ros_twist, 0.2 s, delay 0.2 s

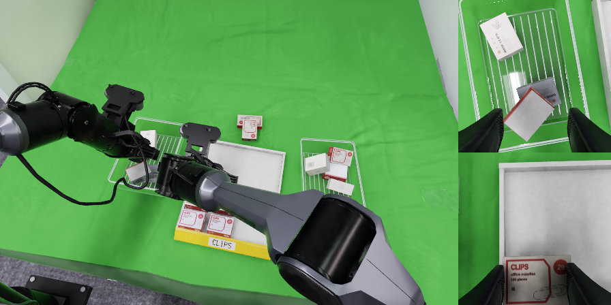R 325 65 70, 50 -3 -86, -7 -100 0, 46. L 327 213 128, 34 -9 -94, -22 -97 1, 48. Camera 12 -38 689, 51 8 -85, 15 -99 0

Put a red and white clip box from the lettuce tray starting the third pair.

right_twist: {linear: {x: -0.001, y: 0.001, z: -0.017}, angular: {x: 0.00, y: 0.00, z: 0.00}}
right_gripper: {position: 0.043}
left_twist: {linear: {x: 0.000, y: 0.000, z: 0.000}, angular: {x: 0.00, y: 0.00, z: 0.00}}
left_gripper: {position: 0.049}
